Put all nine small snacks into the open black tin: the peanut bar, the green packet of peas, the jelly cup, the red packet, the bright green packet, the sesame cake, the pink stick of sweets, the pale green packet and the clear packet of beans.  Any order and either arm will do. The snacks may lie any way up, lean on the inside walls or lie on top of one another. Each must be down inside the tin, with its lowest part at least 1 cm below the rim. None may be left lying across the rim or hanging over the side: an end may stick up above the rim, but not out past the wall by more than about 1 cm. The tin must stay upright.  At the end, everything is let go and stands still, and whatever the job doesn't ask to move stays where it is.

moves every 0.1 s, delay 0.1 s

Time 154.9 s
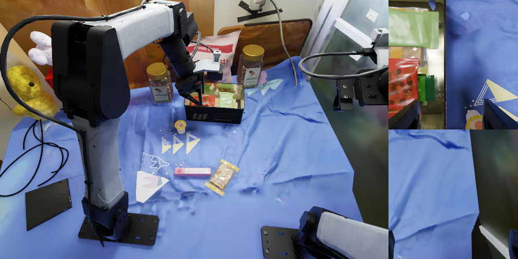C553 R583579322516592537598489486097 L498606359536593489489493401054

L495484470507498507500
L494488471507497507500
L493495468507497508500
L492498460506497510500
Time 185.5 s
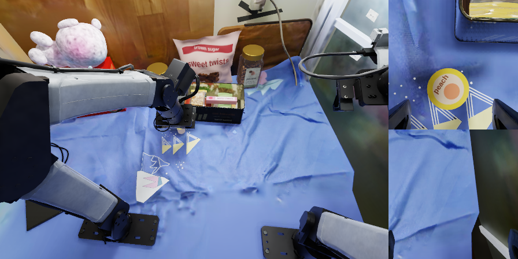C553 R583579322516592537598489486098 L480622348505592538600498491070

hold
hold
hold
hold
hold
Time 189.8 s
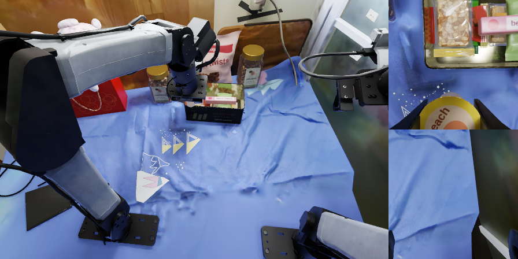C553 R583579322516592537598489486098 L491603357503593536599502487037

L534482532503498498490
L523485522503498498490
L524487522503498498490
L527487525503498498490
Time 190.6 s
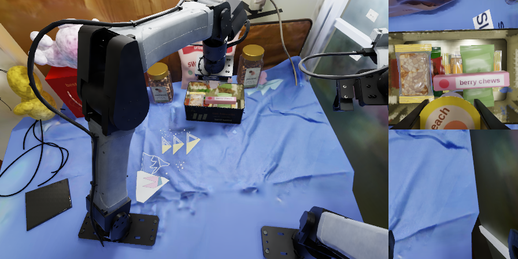C553 R583579322516592537598489486098 L509601374503593536599502486037

L531503528503498498490
L524516520
L515521512
L509518508502498499490
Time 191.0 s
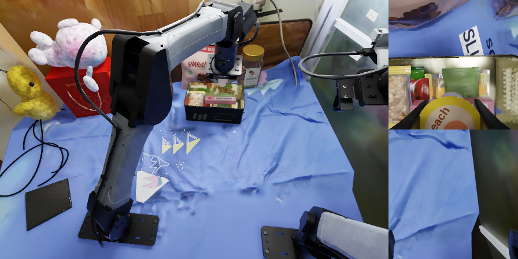C553 R583579322516592537598489486098 L517607381504593537599501486037

L503518503
L503519502
L502517500
L502514500
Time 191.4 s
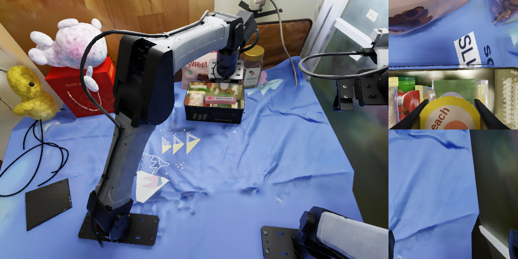C553 R583579322516592537598489486098 L519612383505592538599501486037

L501511500
L501510500
L501511500
L501511500500498500490
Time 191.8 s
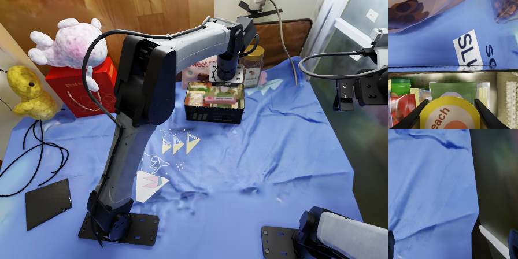C553 R583579322516592537598489486098 L519615383505592538599501486037

L501512500
L500509499
L500505499
L501503500
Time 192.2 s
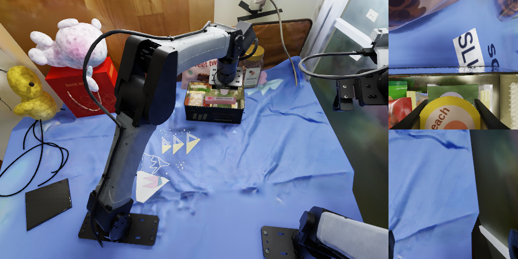C553 R583579322516592537598489486098 L519618383505592538599501486037

L501502500
hold
hold
hold
hold
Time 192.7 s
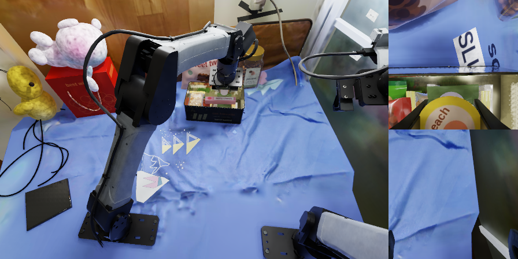C553 R583579322516592537598489486098 L519618383504592538599501487037

hold
hold
L500498501
L500498501
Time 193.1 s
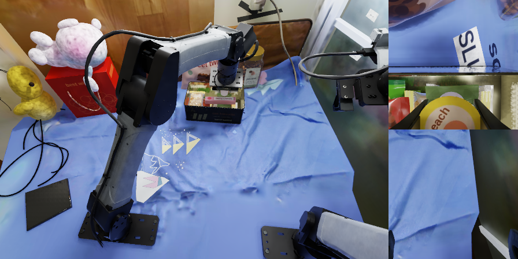C553 R583579322516592537598489486098 L519619383504592538599501488037

L500498501501501499514
L500498501501501499512
L500499500500501500510
L498500498
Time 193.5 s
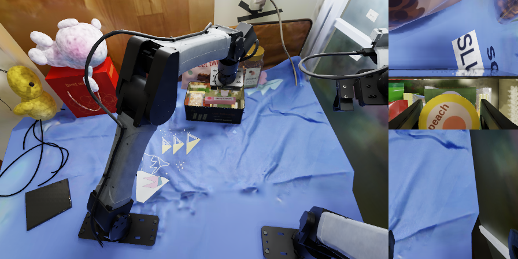C553 R583579322516592537598489486098 L520619384504592539599500488049

L498499498
L498499498
L497474499502501496500
L495450500505501492500
L484437488503501491540
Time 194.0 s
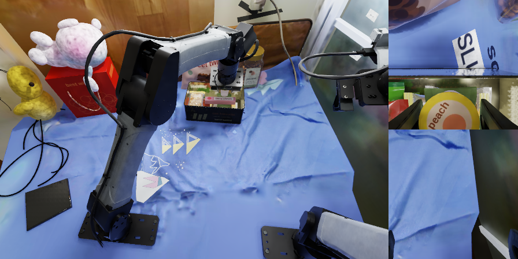C553 R583579322516592537598489486098 L519618383504592539599500488049

L474427476501502490540
L466430468502503489528
L464441465502503488511
L466452461501505489505
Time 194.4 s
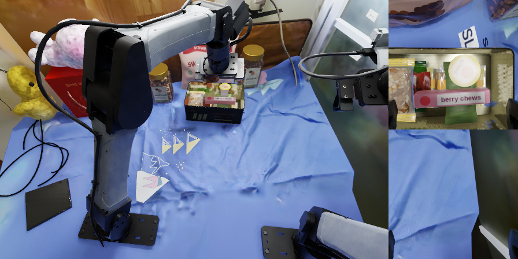C553 R583579322516592537598489486098 L512600376511591540599493488096

L468457459501506489500
L471460462501506489500
L473463466501505490500
L483476477500505493500
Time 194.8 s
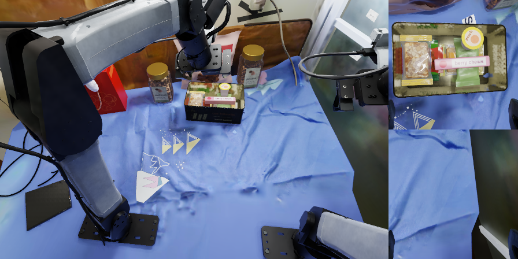C553 R583579322516592537598489486098 L502587364521589542598484486098

L491488486499504496500
L496497492499504498500
L495499494499503499500
L495498495
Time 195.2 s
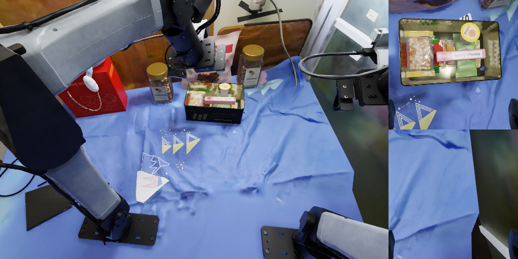C553 R583579322516592537598489486098 L500583361524588542597481484098

L496496495
L496496495
L496496495
L496496495
L496496495
L496496496
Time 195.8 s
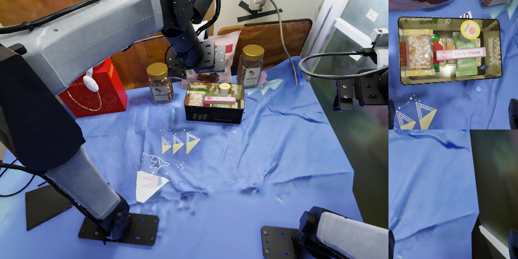C553 R583579322516592537598489486098 L500583360524588541597481484098

L497495497
L498497498
L498499499
hold
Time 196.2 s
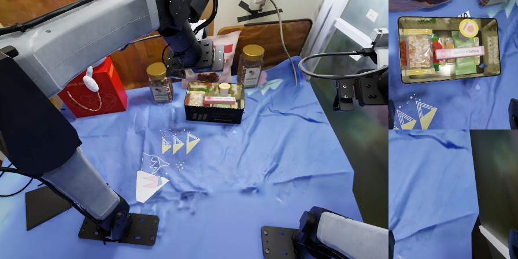C553 R583579322516592537598489486098 L499582360526587541596480482098

hold
hold
hold
hold
hold
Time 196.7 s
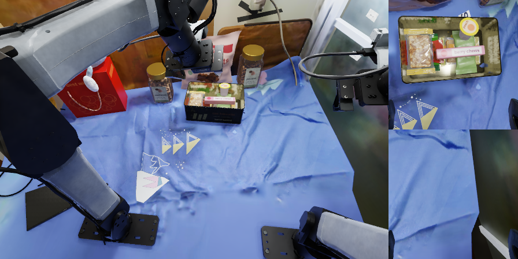C553 R583579322516592537598489486098 L499582360526587541596480482098

hold
hold
hold
hold
